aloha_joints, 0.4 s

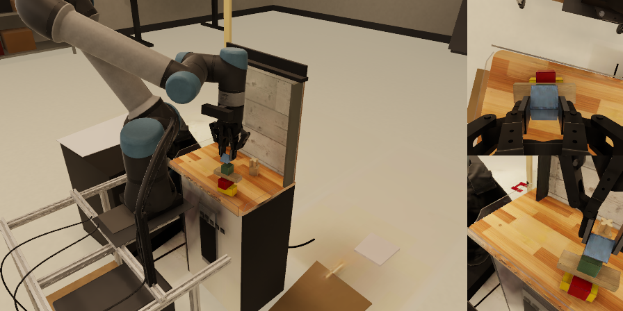R joints -229 -122 147 -112 -96 117, 222 -92 146, -12 -3 -99, -24 97 0, 27. Camera -397 -818 713, 57 64 -52, 75 -66 0
[-3.996, -2.133, 2.567, -1.950, -1.679, 2.050, 0.32]

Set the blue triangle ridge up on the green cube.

[-3.995, -2.107, 2.596, -2.000, -1.680, 2.051, 0.00]
